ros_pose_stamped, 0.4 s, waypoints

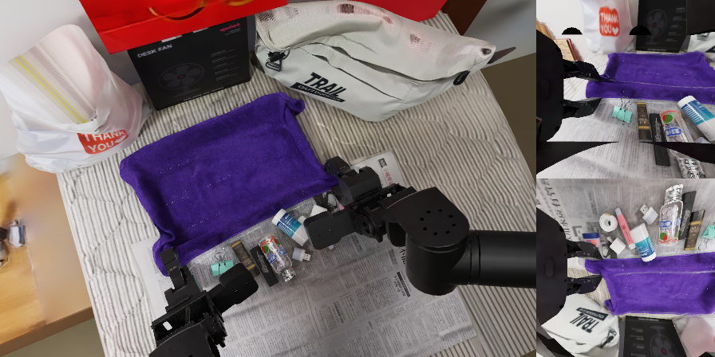R 395 -125 37, 50 1 -87, 87 1 50, 39. L 361 227 35, 66 11 -75, -74 -11 -66, 43. Camera 192 100 961, 27 -11 -96, -39 -92 -1
right_pose: {position: {x: 0.3953, y: -0.1249, z: 0.0369}, orientation: {x: 0.678, y: 0.688, z: 0.186, w: 0.180}}
right_gripper: {position: 0.0388}
left_pose: {position: {x: 0.3610, y: 0.2272, z: 0.0352}, orientation: {x: -0.709, y: 0.609, z: -0.229, w: 0.272}}
left_gripper: {position: 0.0431}

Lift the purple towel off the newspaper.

right_pose: {position: {x: 0.3958, y: -0.1248, z: 0.0366}, orientation: {x: 0.678, y: 0.688, z: 0.185, w: 0.180}}
right_gripper: {position: 0.0317}
left_pose: {position: {x: 0.3620, y: 0.2276, z: 0.0355}, orientation: {x: -0.709, y: 0.607, z: -0.233, w: 0.273}}
left_gripper: {position: 0.0361}
